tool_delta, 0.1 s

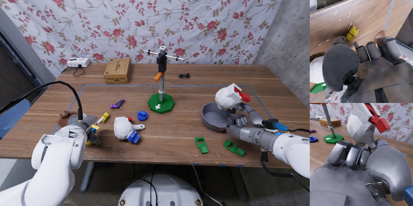R 333 411 365, 1 -18 98, 50 -85 -16, 21, tips -38 -146 234, -38 -176 234, -13 -138 139, 5 -143 129, 24 -148 124. L -260 507 285, -21 98 -6, -52 -6 85, 37, tips -58 144 226, -57 190 226, -25 148 130, -6 152 122, 12 163 111. Camera 538, -1 73 69, 100 1 0

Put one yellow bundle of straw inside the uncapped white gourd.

R500500500500500500479i500500500 L501498507501500499502t500500500i500500500
